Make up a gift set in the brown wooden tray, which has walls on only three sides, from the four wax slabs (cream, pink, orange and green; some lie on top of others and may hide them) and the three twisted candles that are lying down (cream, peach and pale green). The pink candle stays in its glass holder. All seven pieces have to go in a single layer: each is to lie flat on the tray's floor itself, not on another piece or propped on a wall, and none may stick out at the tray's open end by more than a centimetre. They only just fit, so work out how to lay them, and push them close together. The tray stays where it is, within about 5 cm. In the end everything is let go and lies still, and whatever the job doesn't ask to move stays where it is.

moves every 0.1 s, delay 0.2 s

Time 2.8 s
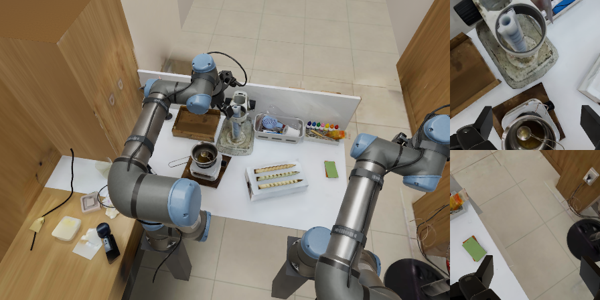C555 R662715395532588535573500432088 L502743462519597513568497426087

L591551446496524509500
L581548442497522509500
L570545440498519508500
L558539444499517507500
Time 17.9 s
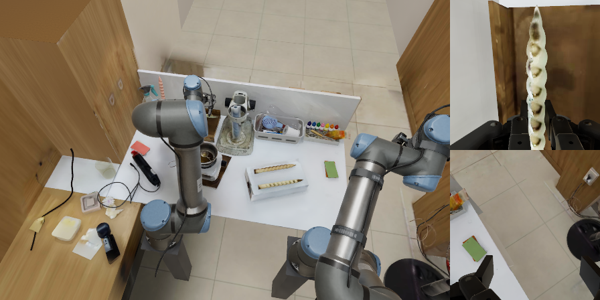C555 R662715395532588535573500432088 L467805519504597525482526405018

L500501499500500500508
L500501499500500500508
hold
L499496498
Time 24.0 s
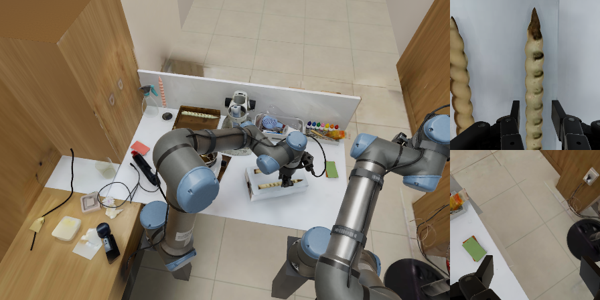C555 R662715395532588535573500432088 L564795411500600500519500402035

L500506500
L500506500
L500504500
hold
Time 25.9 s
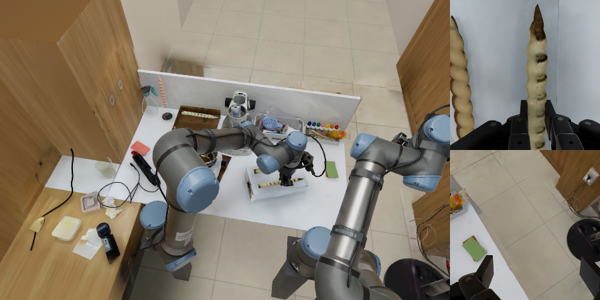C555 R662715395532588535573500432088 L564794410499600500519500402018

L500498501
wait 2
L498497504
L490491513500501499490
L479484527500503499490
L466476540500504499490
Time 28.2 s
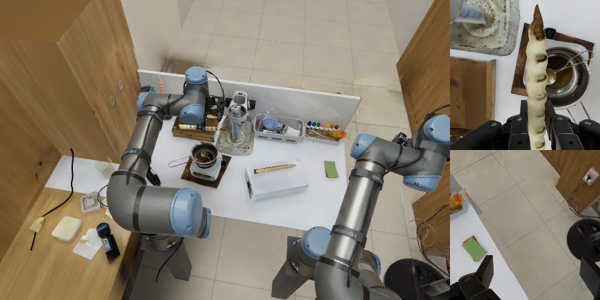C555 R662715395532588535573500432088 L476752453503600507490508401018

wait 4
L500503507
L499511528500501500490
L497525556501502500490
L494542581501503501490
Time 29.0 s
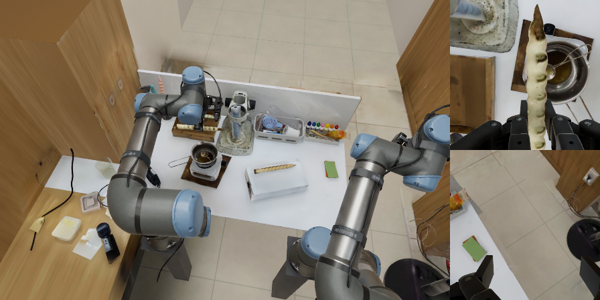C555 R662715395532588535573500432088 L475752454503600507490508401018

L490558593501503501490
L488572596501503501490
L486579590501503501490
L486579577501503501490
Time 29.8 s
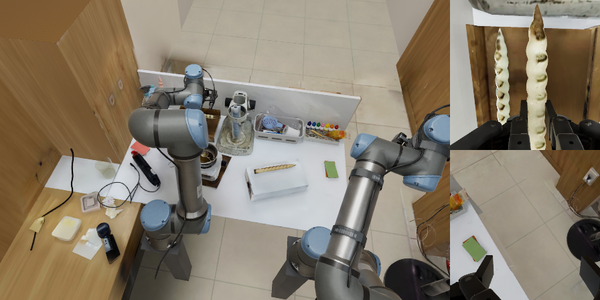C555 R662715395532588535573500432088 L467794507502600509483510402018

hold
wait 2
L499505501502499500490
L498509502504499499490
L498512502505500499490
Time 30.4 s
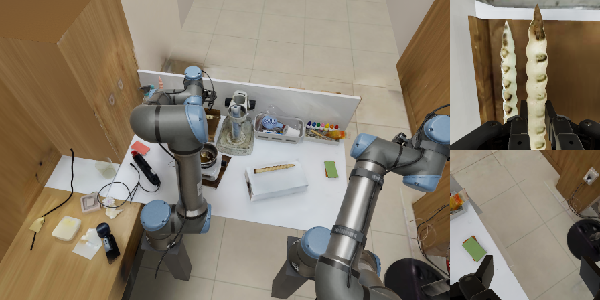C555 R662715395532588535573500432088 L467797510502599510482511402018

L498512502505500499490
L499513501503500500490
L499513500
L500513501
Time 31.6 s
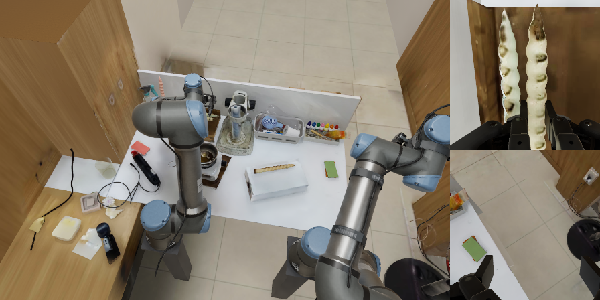C555 R662715395532588535573500432088 L466806515503599517483517403018

L500500500500500500505
L500500500500500500505
hold
L500496499
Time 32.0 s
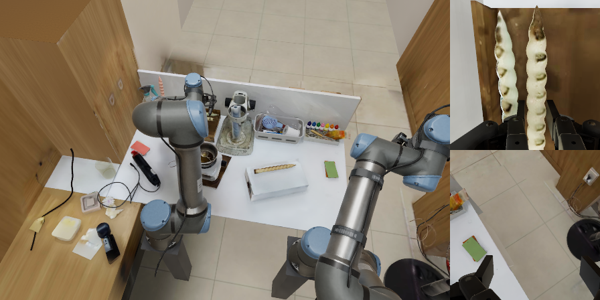C555 R662715395532588535573500432088 L467806515503599517483517403024

L500491498
L500487498
L500486499
L500487497501500500515
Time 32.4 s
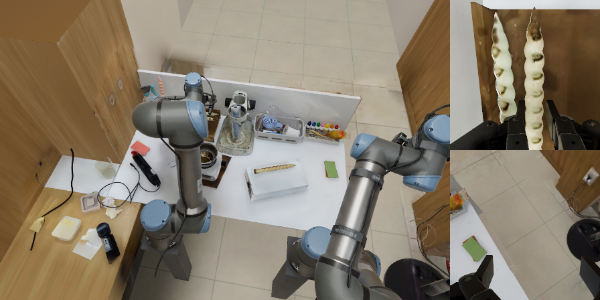C555 R662715395532588535573500432088 L467805515503599516483516403023

L499488496501500500515
L499490494500500500530
L499491494500500500517
L499491494500500500529
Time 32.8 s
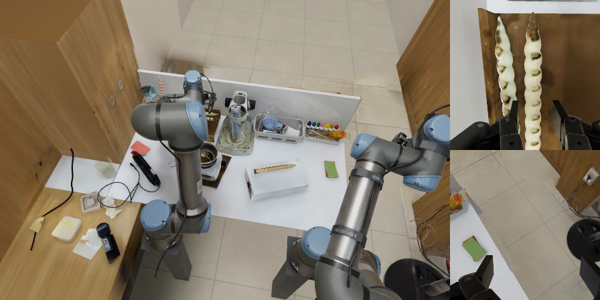C555 R662715395532588535573500432088 L467801514503599517483517403037

L499490494500500500517
L499494496500500500514
L500497497
hold
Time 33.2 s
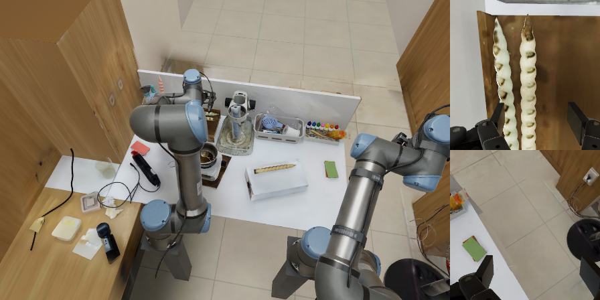C555 R662715395532588535573500432088 L466798512503599517483517403067

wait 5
L502495501500501500500
L508481501500503500500
L517460499499506500500
L527439495499508500500
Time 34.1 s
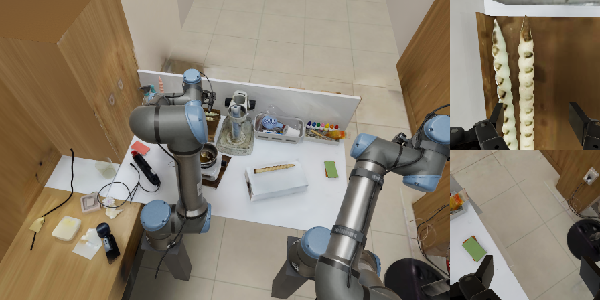C555 R662715395532588535573500432088 L466796512503599517483517403068

L532423490499510501500
L536413482499511501500
L536407473499511501500
L535407465499511501500
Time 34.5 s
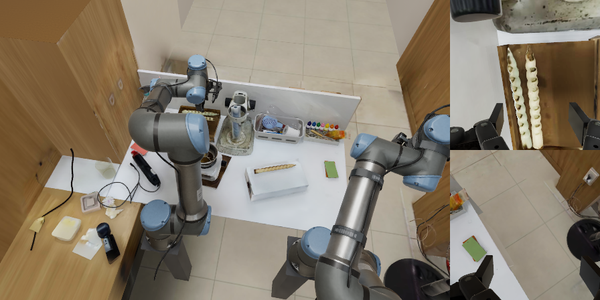C555 R662715395532588535573500432088 L476775509504599515473516405068

L531412460499511501500
L525424460499510501500
L518441465499507500500
L511463476500504500500
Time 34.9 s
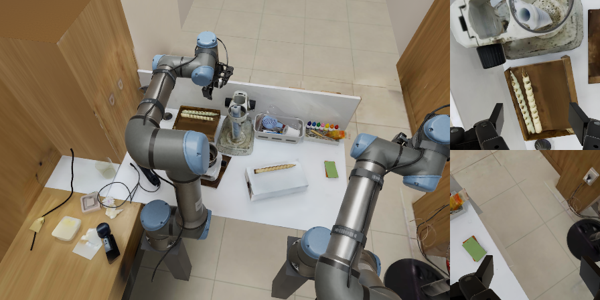C555 R662715395532588535573500432088 L488742497505599513460514409068

L505483489
L502496497
hold
hold
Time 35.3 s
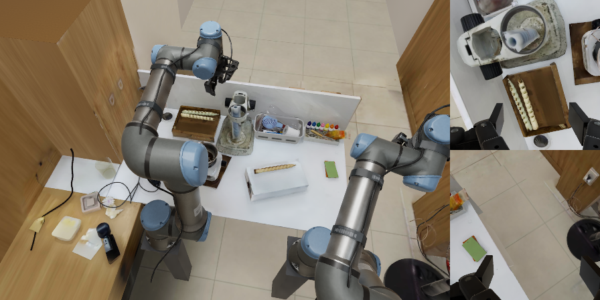C555 R662715395532588535573500432088 L491730489505599513455514412068

hold
L506502502499502500500
L525507507499506501500
L552516514498513501500
L583527517498519502500
L610539515497524502500
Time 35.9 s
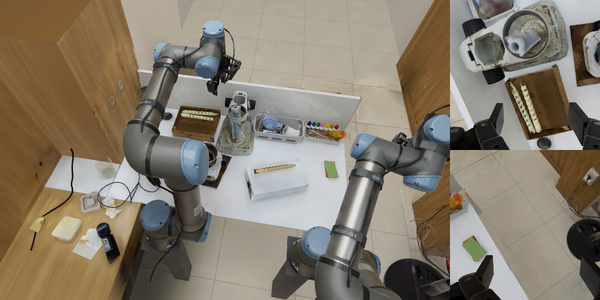C555 R662715395532588535573500432088 L496731491506599512451513414068

L634552505498528503500
L651565490497531503500
L601546488498521502500
L606553474498521502500
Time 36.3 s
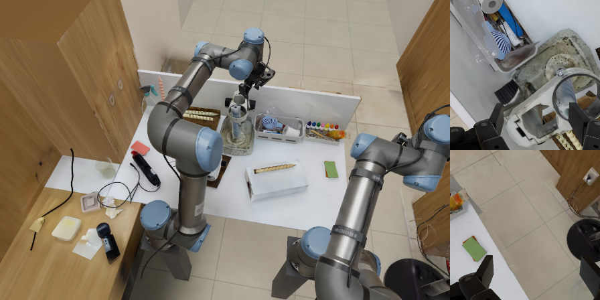C555 R662715395532588535573500432088 L537745495506600507427509432068

L618565456498524502500
L606558458499521502500
L597561447499521503500
L597567433499522503500
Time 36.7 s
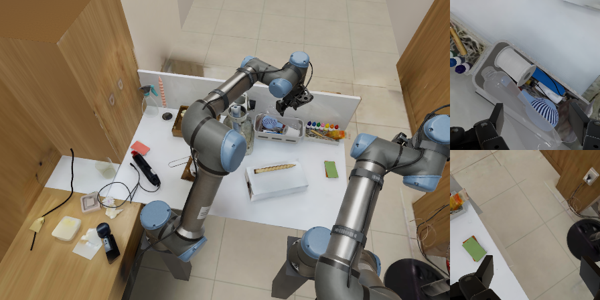C555 R662715395532588535573500432088 L579767483504600503410505456068

L587560439499520502500
L570556439499516502500
L561553438499515502500
L570563424499518502500
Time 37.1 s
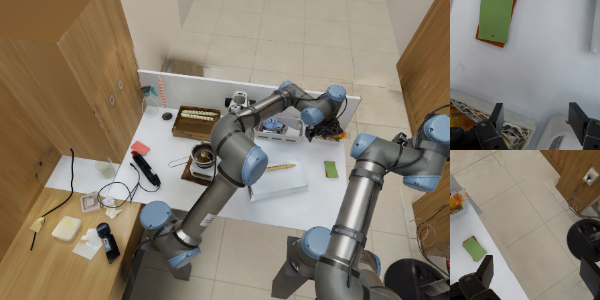C555 R662715395532588535573500432088 L610787464502600501402502478068

L540541450499511501500
L517519477500505500500
L504505495
hold
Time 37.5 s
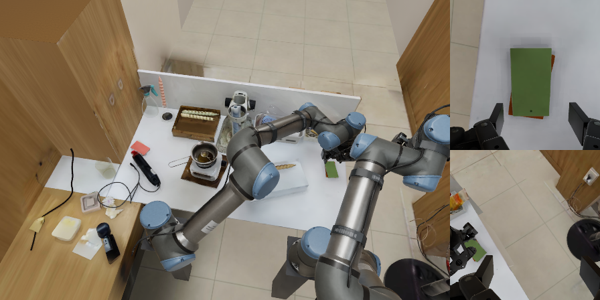C555 R662715395532588535573500432088 L630804442500600500400500496068

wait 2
L500503498
L501507497
L500510496
L501510496
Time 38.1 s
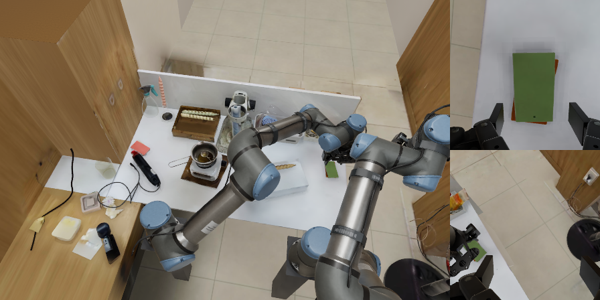C555 R662715395532588535573500432088 L630805442500600500400500497068

L499513497
L500513498
L499510499
L500509499
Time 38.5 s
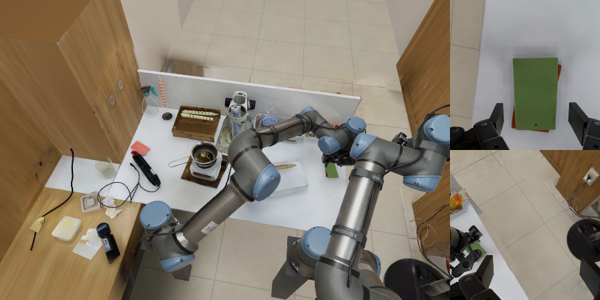C555 R662715395532588535573500432088 L630808441500600500400500497068

L500509499
L500509499
L499509499
L499509499
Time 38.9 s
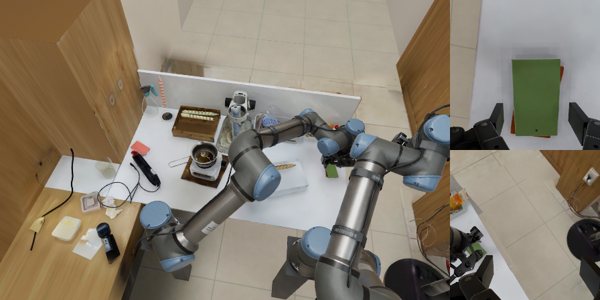C555 R662715395532588535573500432088 L630811441500600500400500497068

L499508499
L500506499
L500504499
L500503499
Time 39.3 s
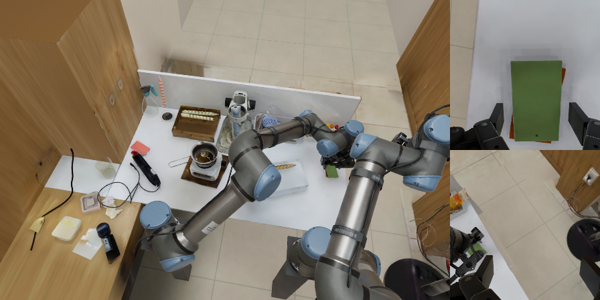C555 R662715395532588535573500432088 L630813440500600500400500497068

L500501499500500501460
L500501500500500501460
L500501500500500500460
L499502500500500500460
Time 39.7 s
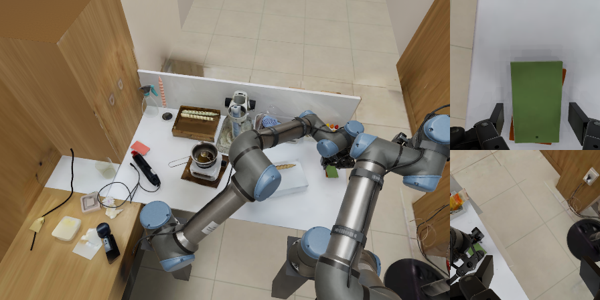C555 R662715395532588535573500432088 L630813440500600500400500497059

L499502499499500500460
L499502499499500501460
L499497500499500500460
L499492501
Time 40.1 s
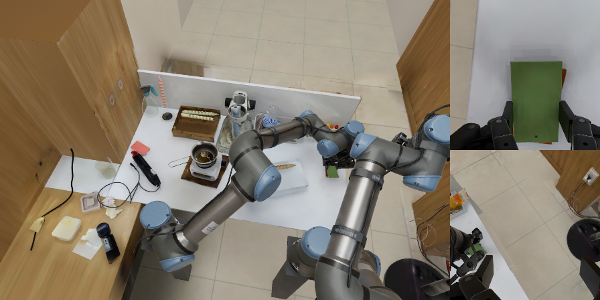C555 R662715395532588535573500432088 L630813440500600500400500497048

L499488500
L499485501
L500489501
L500493501
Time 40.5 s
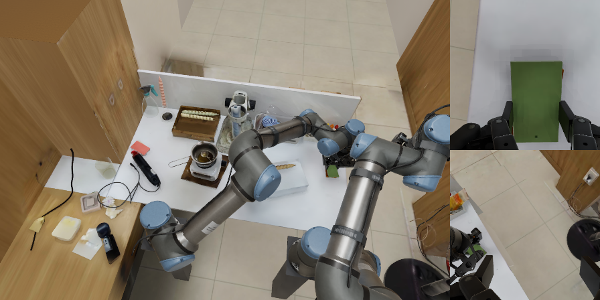C555 R662715395532588535573500432088 L630811440500600499400500497048

L500497501
L500498501
hold
hold
hold
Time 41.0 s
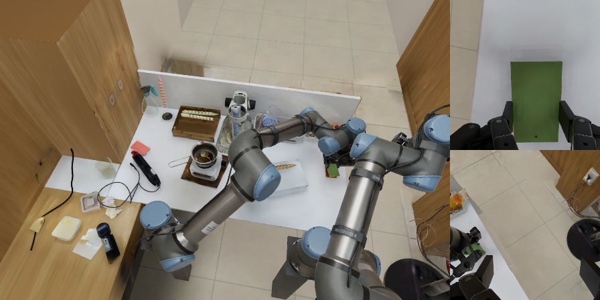C555 R662715395532588535573500432088 L630809440500600500400500497048

hold
L495491506
L480468521
L458436540500501500490
L432406555
L408384561500503500490
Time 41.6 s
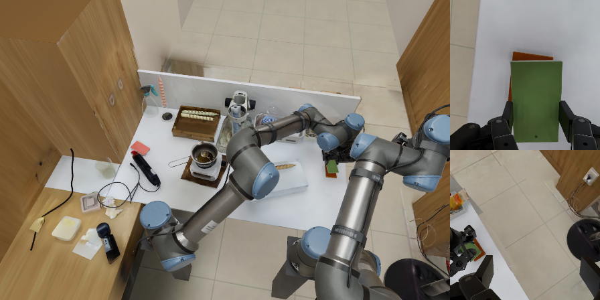C555 R662715395532588535573500432088 L626802445500600500400500497048

L434420540
L422416534
L404408527500502500490
L413418523
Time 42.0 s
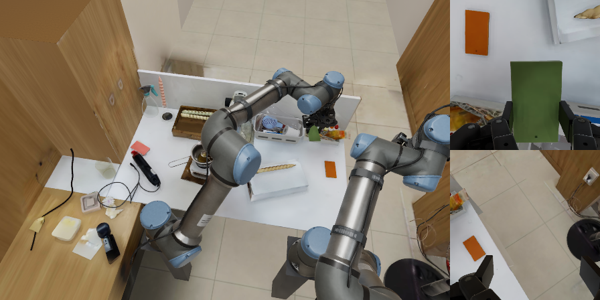C555 R662715395532588535573500432088 L600768463500600500400500499048

L413424511500503500490
L406425501
L415433501
L425444491501501500490
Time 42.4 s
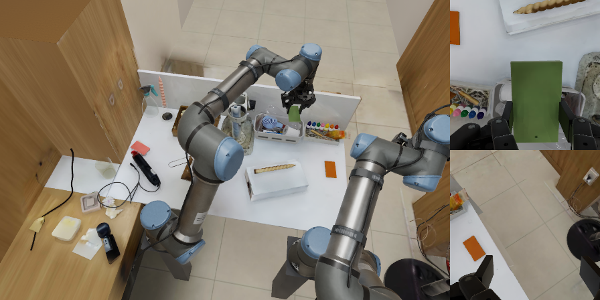C555 R662715395532588535573500432088 L568739469500600499400500502048

L430454485500502500490
L418446480
L451468485
L479487493
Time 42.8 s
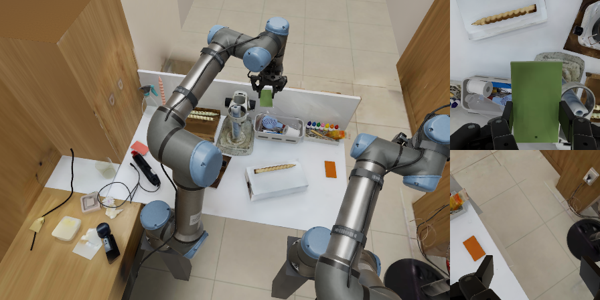C555 R662715395532588535573500432088 L538716466500600500400500504048

L495498498
hold
hold
hold
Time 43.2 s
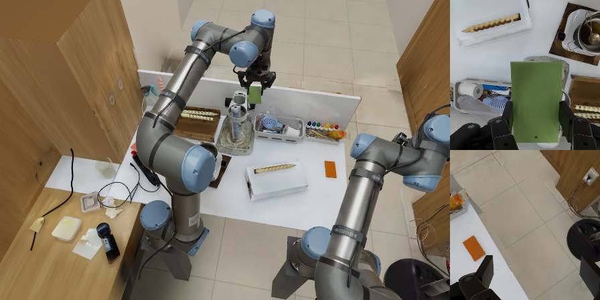C555 R662715395532588535573500432088 L529710463500600500400500504048

L497506506500501500490
L488522524
L473546549500503500490
L455571570500503500490
L435590579500504500490
L417603578500504500490
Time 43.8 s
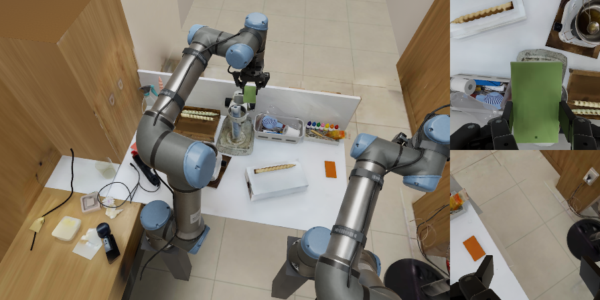C555 R662715395532588535573500432088 L523720474500600500400500506048

L441569549
L433573540500503500490
L420581534500503500490
L428573528
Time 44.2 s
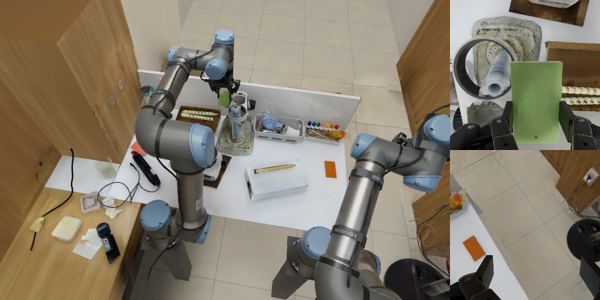C555 R662715395532588535573500432088 L498750497500600500401500511048

L431567517500503501490
L430567508500503501490
L410583503500504500490
L432562496
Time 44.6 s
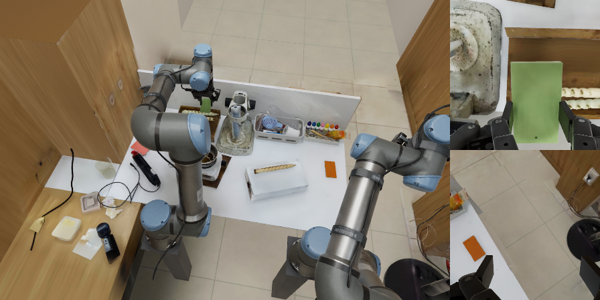C555 R662715395532588535573500432088 L473776506500600500401500514048

L458539494
L482518497
L496505499
hold
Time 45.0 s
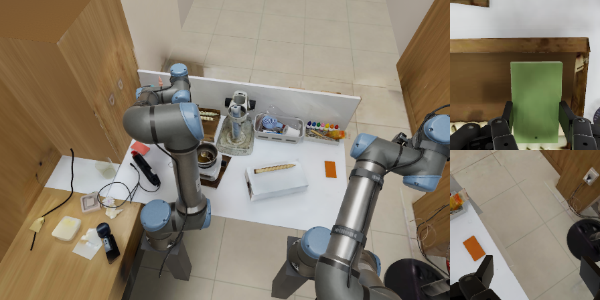C555 R662715395532588535573500432088 L450796505500600500401500517048

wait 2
L500505501
L500509500
L500512500
L500512499
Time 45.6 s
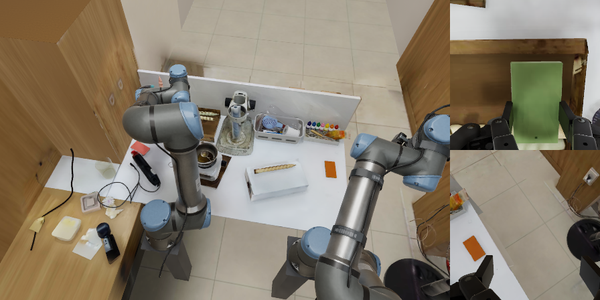C555 R662715395532588535573500432088 L449798505500600500401500517048

L500512500
L500512500
L500512500
L500512500
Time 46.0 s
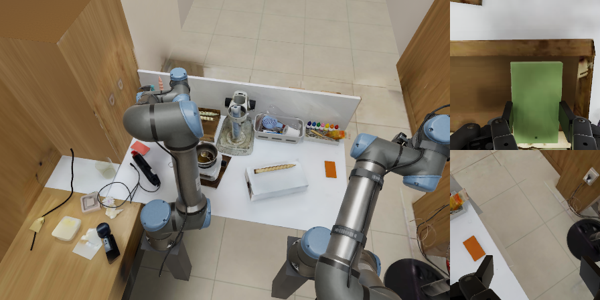C555 R662715395532588535573500432088 L449802505500600500401500517048

L500511500
L501509502
L501506505
L502503509
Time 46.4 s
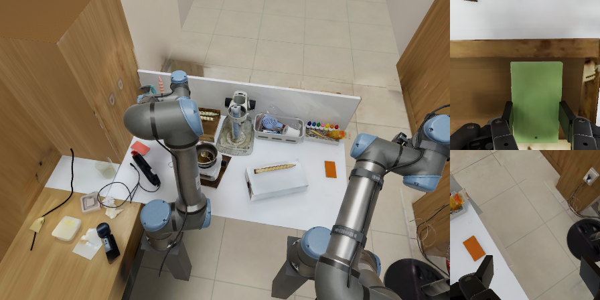C555 R662715395532588535573500432088 L449806505500600500401500517048

L503500512
L503500512
L502500509
L501500505
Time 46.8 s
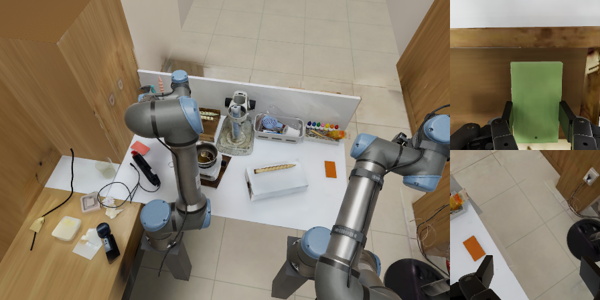C555 R662715395532588535573500432088 L450807508500600500401500517048

hold
L501500500500500500514
L501500500500500500505
L501500500500500500505
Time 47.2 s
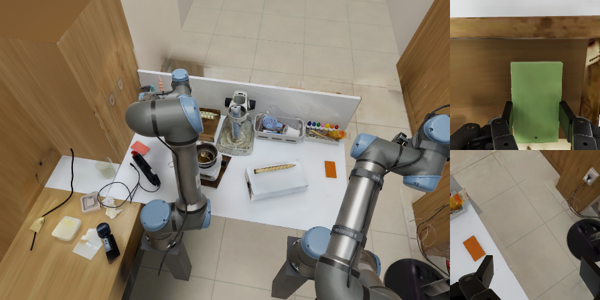C555 R662715395532588535573500432088 L450807509500600500401500517048

hold
L500495500
L500490500
L500486500500500500505
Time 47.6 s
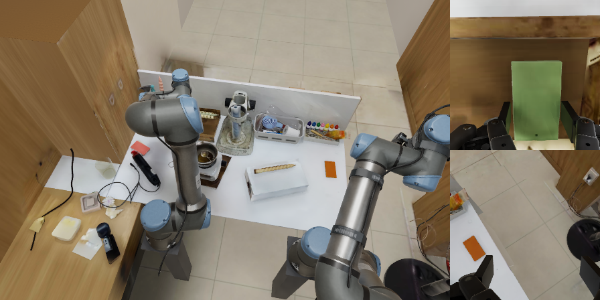C555 R662715395532588535573500432088 L450807509500600500401500517053

L500486501500500500505
L500486501500500500510
L500486501500500500505
L500486501501500501509
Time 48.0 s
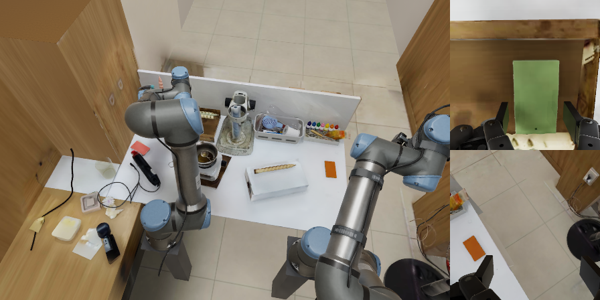C555 R662715395532588535573500432088 L450803509500600499401501517058

L500486501501500501505
L500490500
L500494500
hold
